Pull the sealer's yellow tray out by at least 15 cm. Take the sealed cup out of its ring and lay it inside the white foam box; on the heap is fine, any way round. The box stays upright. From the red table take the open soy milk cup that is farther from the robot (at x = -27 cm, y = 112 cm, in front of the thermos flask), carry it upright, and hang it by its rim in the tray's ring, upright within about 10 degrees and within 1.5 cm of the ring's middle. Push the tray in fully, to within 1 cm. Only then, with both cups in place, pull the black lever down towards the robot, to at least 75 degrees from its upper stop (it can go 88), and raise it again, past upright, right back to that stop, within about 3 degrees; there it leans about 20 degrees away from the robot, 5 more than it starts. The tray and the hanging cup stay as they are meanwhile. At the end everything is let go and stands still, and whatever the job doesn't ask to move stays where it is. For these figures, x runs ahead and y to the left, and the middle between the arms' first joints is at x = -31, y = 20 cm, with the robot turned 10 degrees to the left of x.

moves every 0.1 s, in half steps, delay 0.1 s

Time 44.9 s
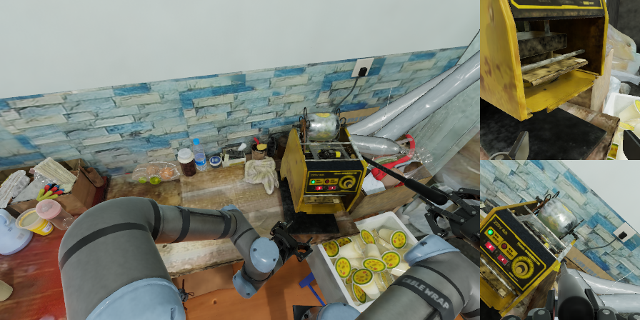C547 R613612325489538592570437535031 L560697345572525564566500425088

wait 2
R501486510498496504500
R500470520495494506500
R499436546489488511500
R499406568483484514500
R499382594476482520500
R499368614474480524500
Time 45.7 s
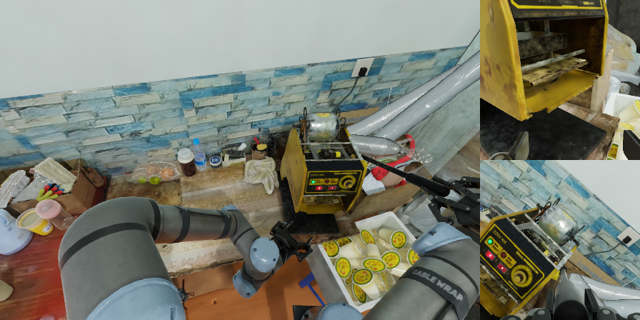C547 R613603331482542589571443541032 L560697345572525564566500425088

R499366633471480527500
R500370647469480529500
R498378659469482531500
R500386667469484531500
R499400677471486531500
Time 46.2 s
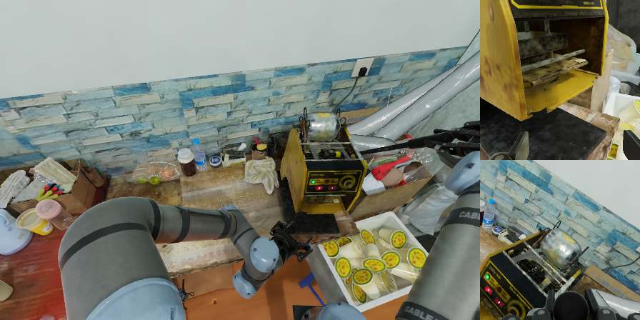C547 R612583352466550579573461556032 L560697345572525564566500425088

R498410683471488533500
R499426689471492533500
R499438695470494535500
R500454699470496535500
R500466703470498535500
